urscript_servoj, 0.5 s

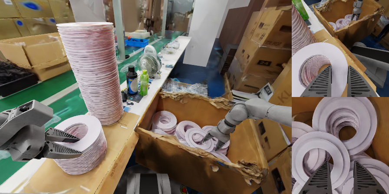R joints -14 -55 -85 -50 146 -46 -40, 344 -425 -192, 5 9 -99, -66 -75 -10, 75. L joints 154 51 -91 -155 -49 50 -53, 116 265 152, 32 -43 -84, -84 -54 -4, 50. Base. Camera -113 25 543, 81 -1 -59, 0 -100 2
servoj([-0.2403, -0.9675, -1.4855, -0.8708, 2.5460, -0.8100, -0.6925]) # right
rq_move(95) # right
servoj([2.6881, 0.8984, -1.5945, -2.6979, -0.8605, 0.8680, -0.9280]) # left
rq_move(149) # left
set_base([0.000, 0.000, 0.0000])

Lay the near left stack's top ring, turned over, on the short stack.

servoj([-0.2455, -0.9551, -1.4889, -0.8579, 2.5367, -0.8068, -0.6822]) # right
rq_move(169) # right
servoj([2.6779, 0.9009, -1.5733, -2.6980, -0.8491, 0.8729, -0.9259]) # left
rq_move(115) # left
set_base([0.000, 0.000, -0.0002])
